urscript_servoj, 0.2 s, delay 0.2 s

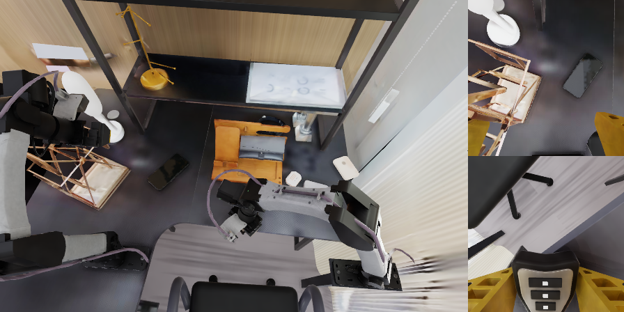R joints 68 124 89 -53 -9 -70, 130 -5 14, -14 10 -99, 67 74 -1, 48. L joints 13 76 97 -85 7 11, 268 442 310, 46 -1 -89, 0 -100 1, 94. Camera -87 14 842, 51 3 -86, 6 -100 0
servoj([1.1880, 2.1648, 1.5585, -0.9259, -0.1571, -1.2142]) # right
rq_move(125) # right
servoj([0.2239, 1.3324, 1.7003, -1.4806, 0.1203, 0.1978]) # left
rq_move(0) # left

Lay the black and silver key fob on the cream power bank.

servoj([1.1880, 2.1443, 1.5931, -0.9539, -0.1528, -1.2142]) # right
rq_move(161) # right
